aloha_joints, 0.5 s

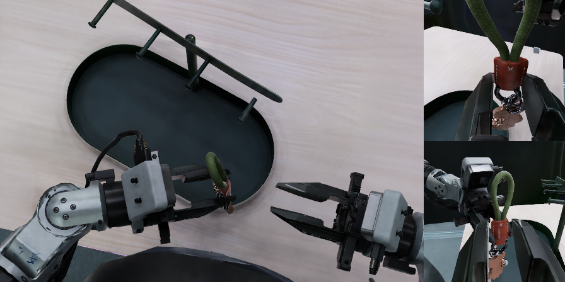R joints -22 -37 36 21 47 -37 73, 193 -41 191, 4 100 8, 100 -4 -5, 19. L joints 2 34 -22 -4 -19 -15 -42, 196 23 142, 41 -90 -16, -91 -42 3, 23. Camera 114 16 807, 19 5 -98, 25 -97 0
[0.026, 0.588, -0.384, -0.067, -0.328, -0.265, -0.727, 0.29, -0.381, -0.640, 0.634, 0.372, 0.816, -0.641, 1.271, 0.23]

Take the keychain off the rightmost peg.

[0.119, 0.500, -0.387, -0.264, -0.157, -0.026, -0.365, 0.00, -0.269, -0.886, 0.649, 0.055, 0.674, -0.481, 0.789, 0.24]
